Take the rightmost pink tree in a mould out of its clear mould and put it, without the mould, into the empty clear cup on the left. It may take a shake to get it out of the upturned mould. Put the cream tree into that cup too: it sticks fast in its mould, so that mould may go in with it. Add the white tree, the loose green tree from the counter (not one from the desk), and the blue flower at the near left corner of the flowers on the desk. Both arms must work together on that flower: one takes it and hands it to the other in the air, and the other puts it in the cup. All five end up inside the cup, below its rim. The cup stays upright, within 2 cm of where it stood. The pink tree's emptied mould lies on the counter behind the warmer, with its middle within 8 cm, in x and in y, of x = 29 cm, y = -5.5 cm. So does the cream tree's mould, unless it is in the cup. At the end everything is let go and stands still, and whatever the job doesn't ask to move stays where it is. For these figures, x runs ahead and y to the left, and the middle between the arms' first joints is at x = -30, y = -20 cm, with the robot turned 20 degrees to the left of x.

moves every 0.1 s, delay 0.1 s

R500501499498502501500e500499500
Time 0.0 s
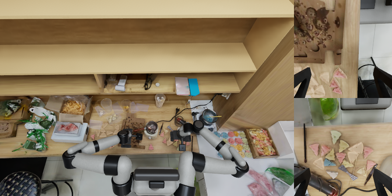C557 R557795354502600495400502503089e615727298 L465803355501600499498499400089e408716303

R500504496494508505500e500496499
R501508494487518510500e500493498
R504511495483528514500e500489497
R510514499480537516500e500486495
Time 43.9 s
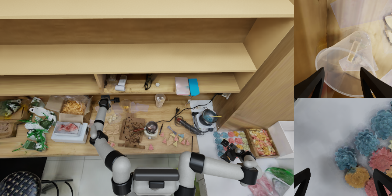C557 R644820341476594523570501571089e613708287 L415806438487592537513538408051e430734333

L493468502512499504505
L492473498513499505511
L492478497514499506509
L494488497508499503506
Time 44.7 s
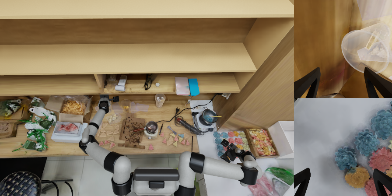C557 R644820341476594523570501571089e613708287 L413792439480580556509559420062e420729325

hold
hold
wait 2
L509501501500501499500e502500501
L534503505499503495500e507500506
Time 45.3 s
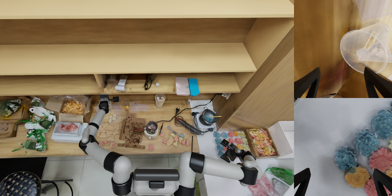C557 R644820341476594523570501571089e613708287 L413793438481581556510558420062e421729325

L570505508499505489500e515500513
L611503511498509483500e525499520
L640498506496513481500e533497525
L658492495494515480500e540494526
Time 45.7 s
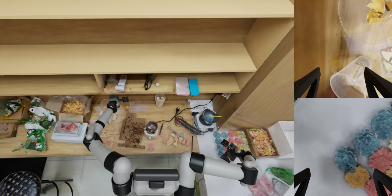C557 R644820341476594523570501571089e613708287 L442798438498586551515551415062e426729329

L601490495497510488500e526494516
L605489484496510489500e530492516
L620493462490511489500e539488517
L600494469493511492500e532492513
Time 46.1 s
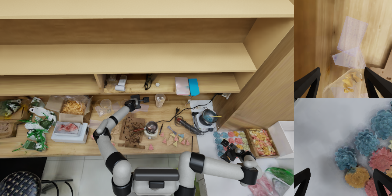C557 R644820341476594523570501571089e613708287 L487798432522589541513539409062e439727337

L610486457493515492500e537490513
L601492438488512495500e542484510
L616497412485517496500e552482510
L610494404486519498500e554483506
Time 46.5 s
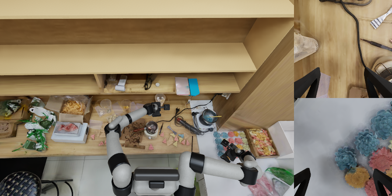C557 R644820341476594523570501571089e613708287 L531798409537591519499521402062e454722342

L578495414489516503500e547483502
L550500428491512505500e538485499
L531502445494509505500e528489498
L518500467497505503500e517493498
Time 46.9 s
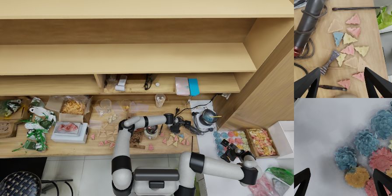C557 R644820341476594523570501571089e613708287 L560798375535593494479502402062e471717343

L508499489e508496499
hold
L500499502
L500499503
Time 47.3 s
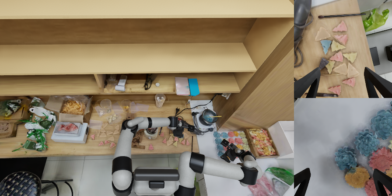C557 R644820341476594523570501571089e613708287 L563798369534594491476499403062e475716343

L500499502
hold
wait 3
L502505501e503504500
L509517502e510514501
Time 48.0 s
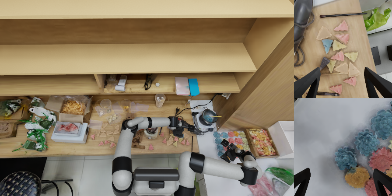C557 R644820341476594523570501571089e613708287 L563798370533594492476500403062e476717342

L518534502e520528500
L526548496e528539498
L533552490e534543493
L537550484498502498500e537541488
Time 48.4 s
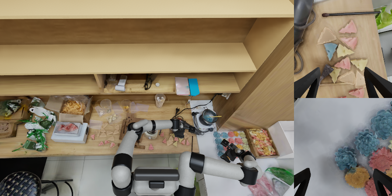C557 R644820341476594523570501571089e613708287 L568812373532594494478501402062e483726342

L537543479498502498500e537535485
L534534477498502498500e533528484
L528523481e526520485
L519513485e517511490
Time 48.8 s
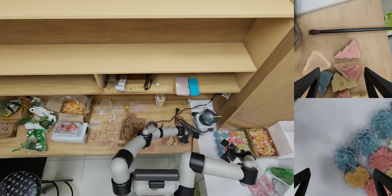C557 R644820341476594523570501571089e613708287 L580829368533594493477501403062e496739337

L510505491e507505495
L504500496
L502500498
L502500498
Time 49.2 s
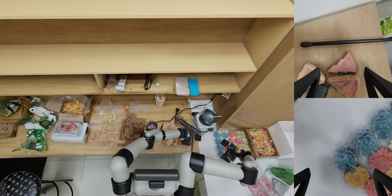C557 R644820341476594523570501571089e613708287 L583831365533594493477501403062e499741335

L502500498
L501500498
hold
hold
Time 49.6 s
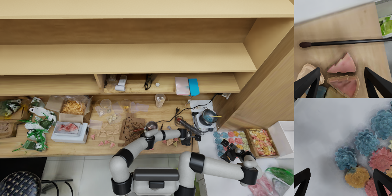C557 R644820341476594523570501571089e613708287 L583832365533594492476500403062e499741335

L502499499
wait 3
L500505499
L500509498
L500511498
L500511500
L500509500
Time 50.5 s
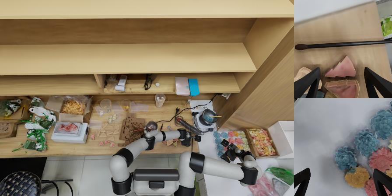C557 R644820341476594523570501571089e613708287 L583834365534594492476500403062e500743334

L500507499
L498504499
L496502500e493508502
L492501501e488508504
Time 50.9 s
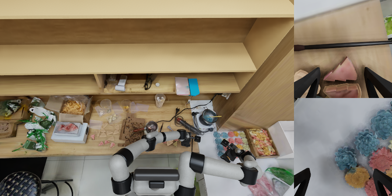C557 R644820341476594523570501571089e613708287 L584836365534594492476500403062e500744333

L487503502
L483504504
L484502506
L488501504
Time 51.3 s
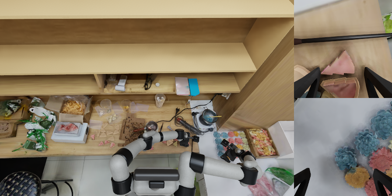C557 R644820341476594523570501571089e613708287 L581836365535593490475499403062e496746335

L490502504
L492503504501499502495
L493503503501499502495
L494503503501499502492
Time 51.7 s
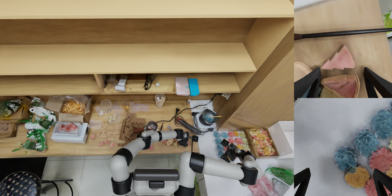C557 R644820341476594523570501571089e613708287 L579836365535593491475500403060e494746336

L494503503501499502492
L494503502501499502492e497504500
L496502502501499502492e497504500
L496493500500500501492
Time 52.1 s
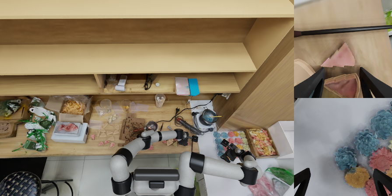C557 R644820341476594523570501571089e613708287 L578836365534594492475501403048e494746336

L498482497500500500492
L498483489500507500492
L498490481500514499492
L495497473500517499492
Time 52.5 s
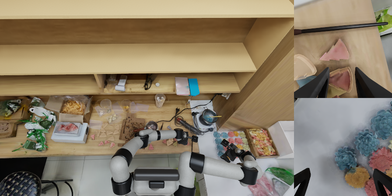C557 R644820341476594523570501571089e613708287 L577832362533594490470500405035e490745338

L494498472500517500492
L497499479500513500492
L500499486501510499492
L501503493501506499492
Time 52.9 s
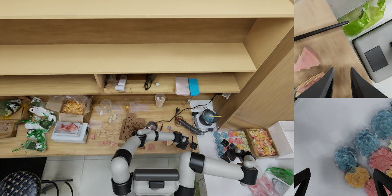C557 R644820341476594523570501571089e613708287 L574833353530594483453499412022e486743339

L502507497500503499492
L503508499500501499493
L503508498500501499495
L506502496500501499495
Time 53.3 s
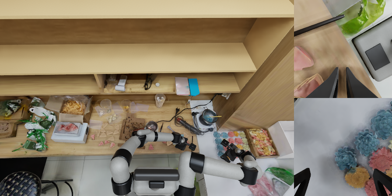C557 R644820341476594523570501571089e613708287 L573836352529594483450499413009e486744338

L506498497501501499495
L505497497501501499540
L503498497500501499540
L504483497501502500540
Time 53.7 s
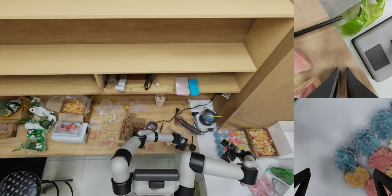C557 R644820341476594523570501571089e613708287 L573837352529594482450499413021e486744338

L505469497501503500531
L503464502504508503516
L501467503506513506505
L499471503507515508500
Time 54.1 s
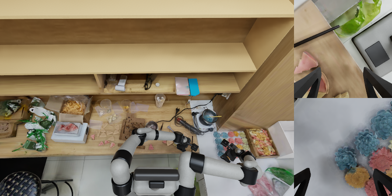C557 R644820341476594523570501571089e613708287 L574827351525595483444500417060e486738340

L503470499507516508500
L505480498505510504500
L505492498502505501500
L502499498
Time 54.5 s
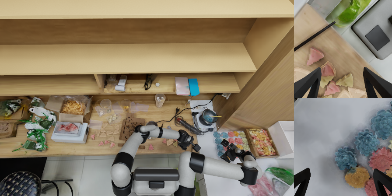C557 R644820341476594523570501571089e613708287 L574819351514598487432500427060e490728340

hold
hold
hold
hold
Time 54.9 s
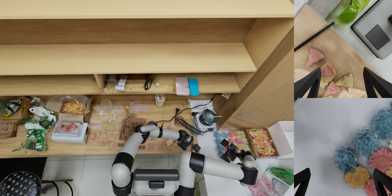C557 R644820341476594523570501571089e613708287 L574819351514598487431500427060e490728340

hold
L502500501500501499500e500501500
L506500504502505498500e500503500
L510502509503509496500e502506499
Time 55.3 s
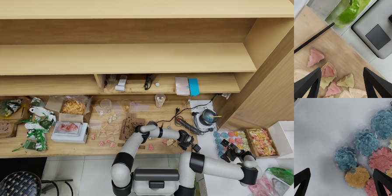C557 R644820341476594523570501571089e613708287 L574819352514598488429501429060e490729340

L514502512504514495500e503508499
L513504514505517496500e505510498
L510507513506520498500e505512498
L504511512506522501500e506513497
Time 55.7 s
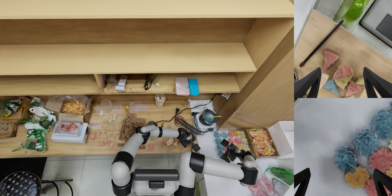C557 R644820341476594523570501571089e613708287 L578820357517598491416510447060e491732339

L497513510506522503500e506512497
L491515509506522505500e505511497
L487516508506520507500e505510497
L486515507504516508500e505509497
